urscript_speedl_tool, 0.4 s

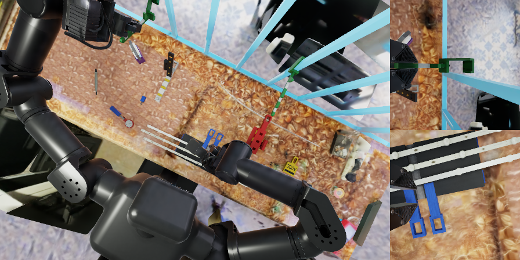R 71 903 -114, -2 99 12, 63 -8 77, 22. L -198 656 345, 20 90 39, 89 0 -45, 8. Camera 996, 0 100 -2, 100 0 0

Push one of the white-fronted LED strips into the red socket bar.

speedl(in_tool([-0.022, -0.022, 0.034, 0.08, -0.08, -0.25]), a=5) # right
rq_move(204) # right
speedl(in_tool([0.044, 0.001, 0.024, 0.00, 0.00, 0.00]), a=5) # left
rq_move(255) # left
